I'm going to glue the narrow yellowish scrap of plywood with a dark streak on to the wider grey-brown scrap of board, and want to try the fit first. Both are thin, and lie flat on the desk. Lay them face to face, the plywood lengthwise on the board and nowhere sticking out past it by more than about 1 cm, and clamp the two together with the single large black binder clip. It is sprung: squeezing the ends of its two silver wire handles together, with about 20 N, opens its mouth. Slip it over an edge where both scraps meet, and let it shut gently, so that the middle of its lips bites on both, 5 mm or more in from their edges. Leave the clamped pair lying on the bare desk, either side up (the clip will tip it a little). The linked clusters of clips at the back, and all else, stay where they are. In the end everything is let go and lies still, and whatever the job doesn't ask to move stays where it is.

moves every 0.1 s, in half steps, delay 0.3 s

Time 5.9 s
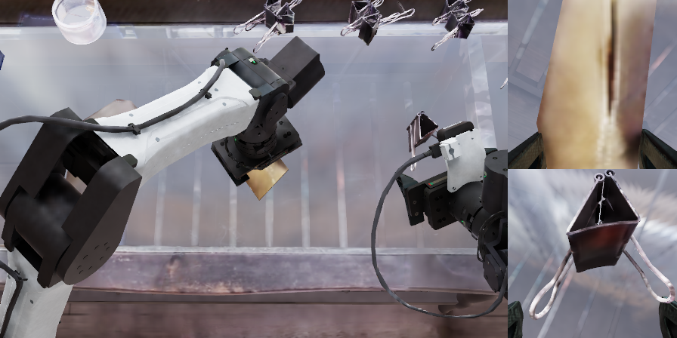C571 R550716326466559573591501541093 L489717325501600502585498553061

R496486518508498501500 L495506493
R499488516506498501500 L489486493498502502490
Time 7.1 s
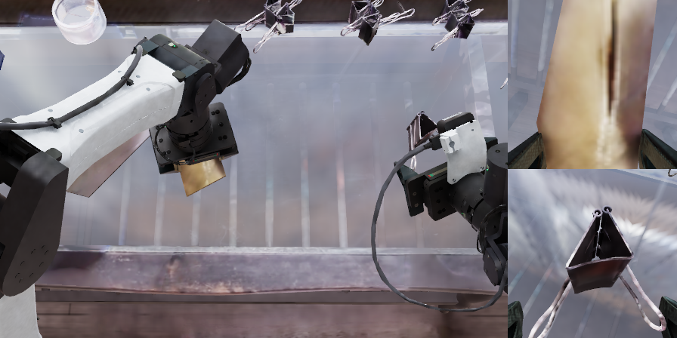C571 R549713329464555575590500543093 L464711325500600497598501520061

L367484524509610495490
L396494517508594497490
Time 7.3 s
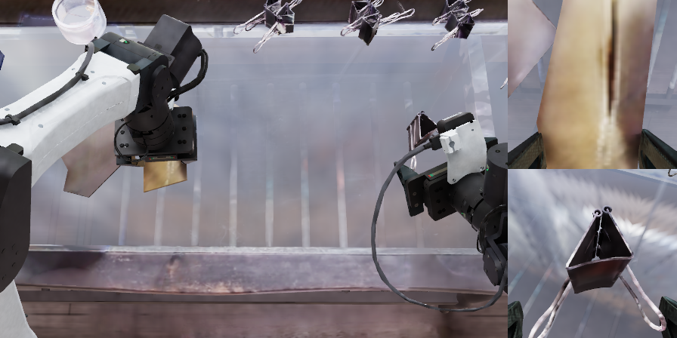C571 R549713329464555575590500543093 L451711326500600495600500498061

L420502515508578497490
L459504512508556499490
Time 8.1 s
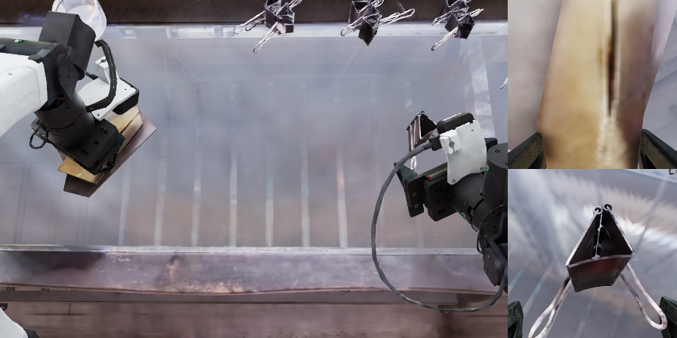C571 R549713329464556575590500543092 L428714330501600496580497441061

L493490507506502501490
L493490505
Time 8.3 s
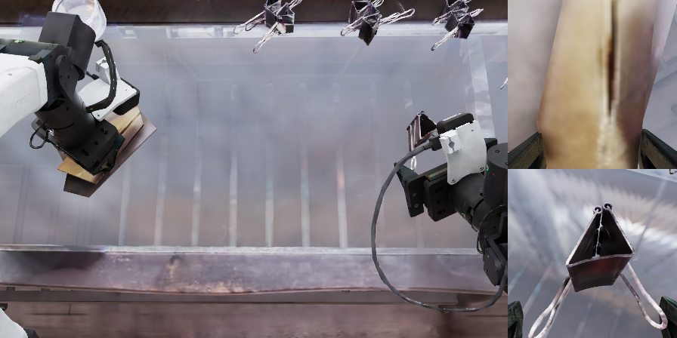C571 R549713329464556575590500543092 L428714330501600496580497440061

L496490504
L498492502
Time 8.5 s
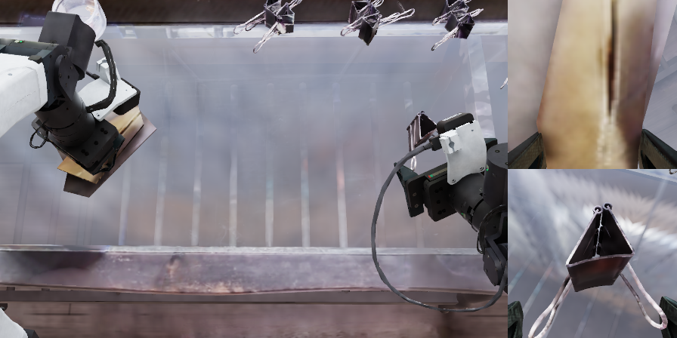C571 R549713329464556575590500543092 L428714330501600497579497439061

L500496500
hold
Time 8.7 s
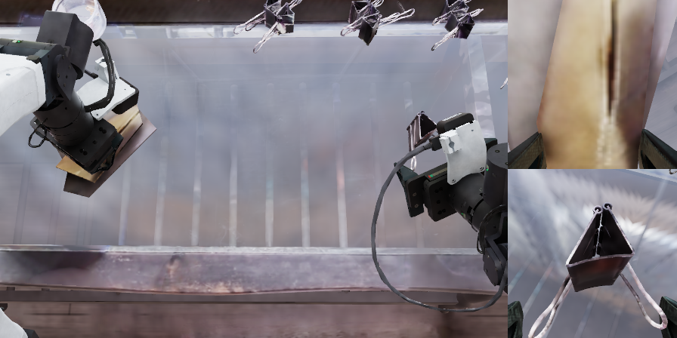C571 R549713329464556575590500543092 L427713331501600498579498439061

hold
hold
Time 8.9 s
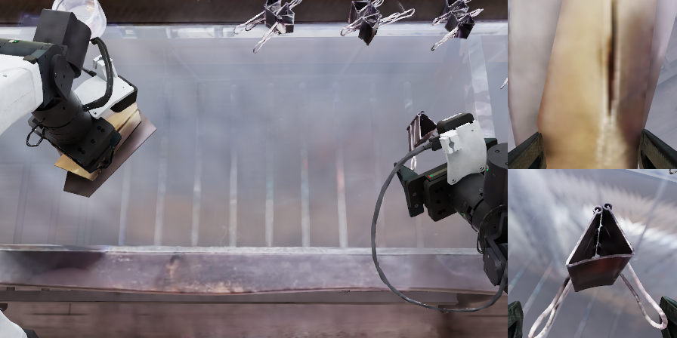C571 R549713329464556575590500543092 L427712331501600499579499439061

hold
R504500500500500500482 L506502497
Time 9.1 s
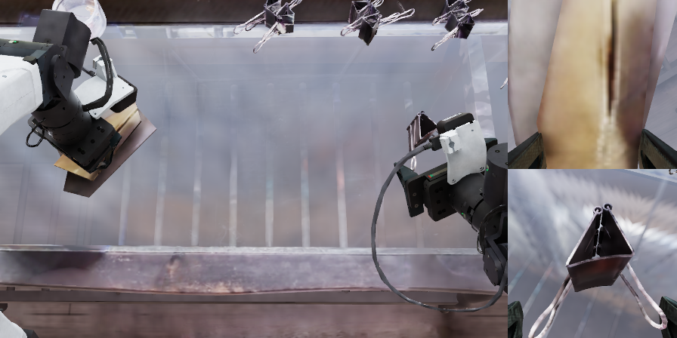C571 R549713329464556575590500543092 L427712331501600499579499439061

R506500503500500502482 L513506493500502500490
R506500503500500502472 L515510491
R504500502500500502481 L517510491500504500490
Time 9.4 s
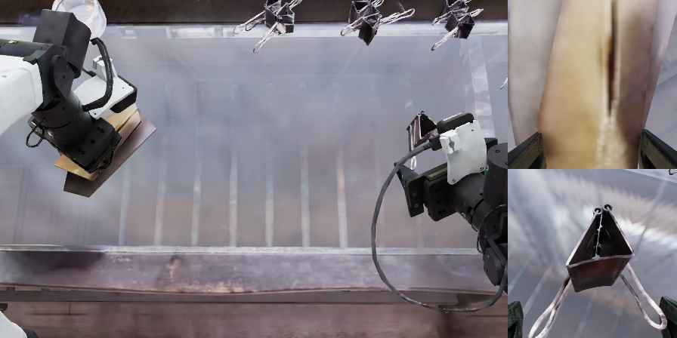C571 R549713329464556575590500543088 L427712331501600499579499439061

R500500500500498500464 L516508497
R498500500500498500470 L512508501
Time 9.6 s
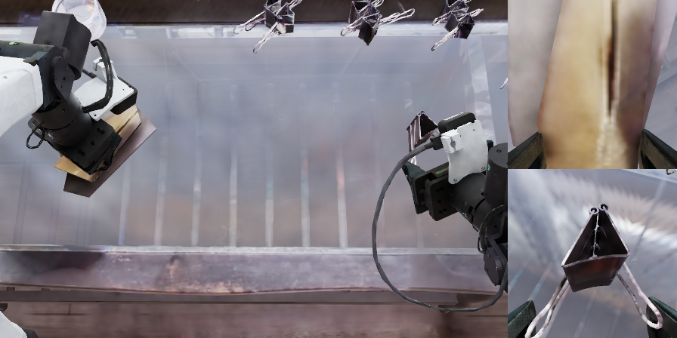C571 R550713329465556575591500542072 L427713330501600498579498439061

R498500500500498500480 L508506501
R498500500500498500490 L508506501
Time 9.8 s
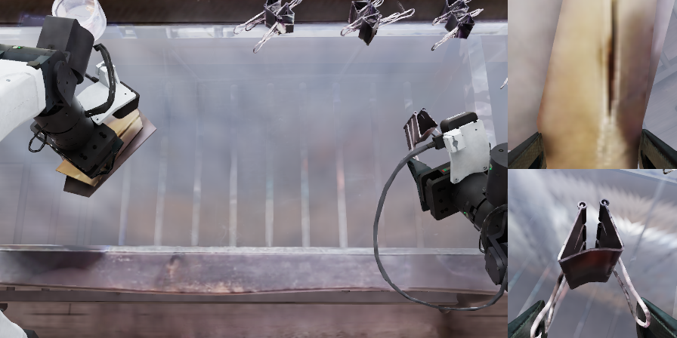C571 R550713329465556575591500542057 L427714329501600498578498438061

R498500500500498500490 L508504501
R498500500500498500491 L508502501
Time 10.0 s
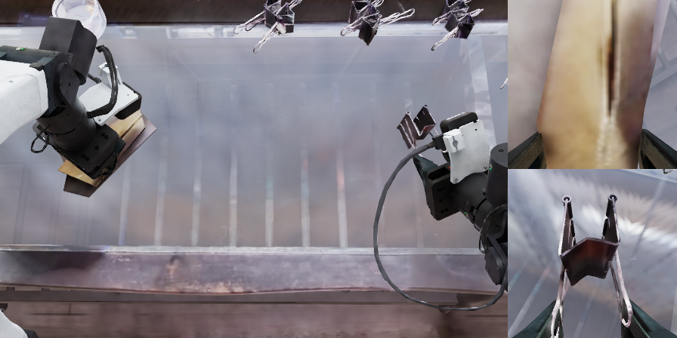C571 R550713329465556575591500542042 L428714329501600498578498437061

L508502499
L508502499
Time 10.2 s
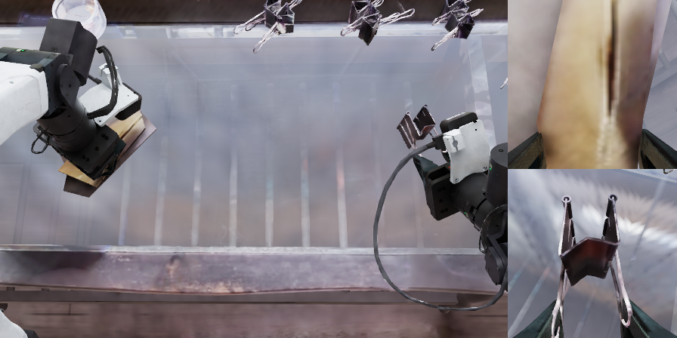C571 R550713329465556575591500542041 L428715330501600499578499437061

L506502499
L504502500
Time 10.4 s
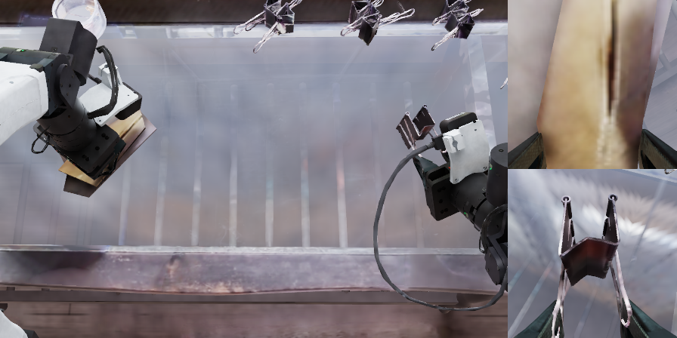C571 R550713329465556575590500543041 L428715330501600499578499437061

hold
hold
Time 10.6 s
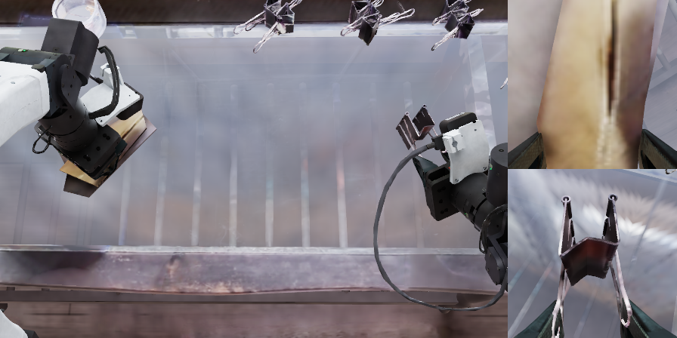C571 R550713329464556575590500543041 L429715330501600499578499437061

hold
R502490502 L502502500
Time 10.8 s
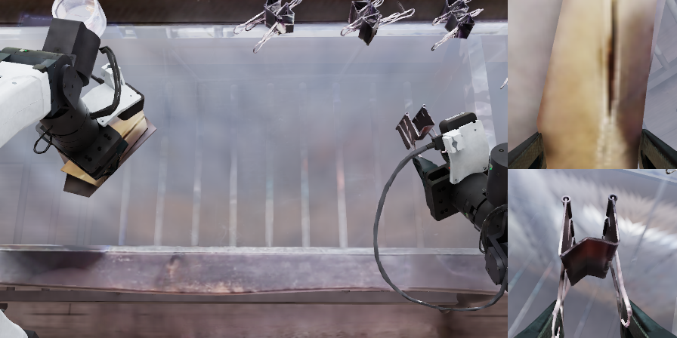C571 R550713329464556575590500543041 L429715330501600499578499437061

R500482502
R500458502 L502504498
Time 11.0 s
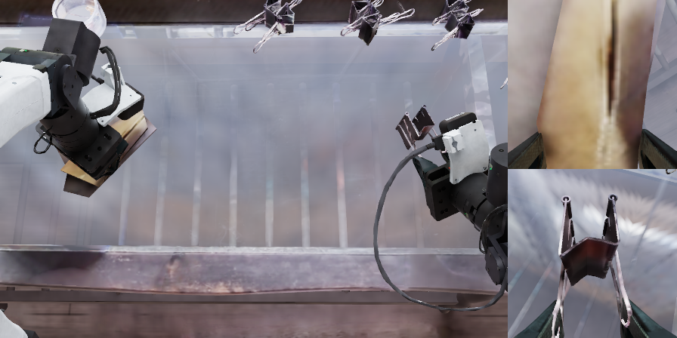C571 R550713329464556575590500543041 L429715330501600499578499437061

R500438502 L502504498
R490426501504498496490 L502504498500498500514
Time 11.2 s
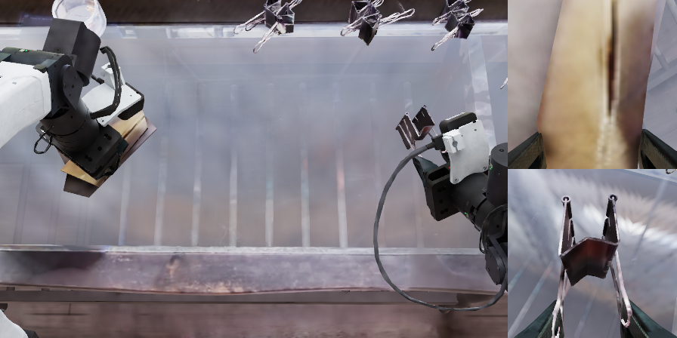C571 R550713329464556575590500543041 L429715330501600499578499437061

R480432496505496490490 L502504496500498500514
R457454490510490477490 L500504496500500500510
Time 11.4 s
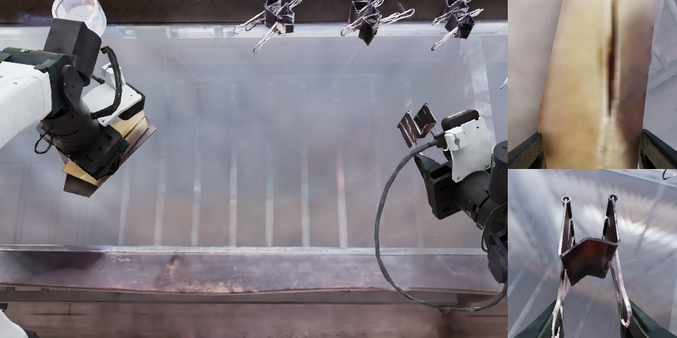C571 R550709329464555575590500543041 L429715330501600499578499437061

R437468488519486466490 L500504496
R422474493530482455490 L498496496
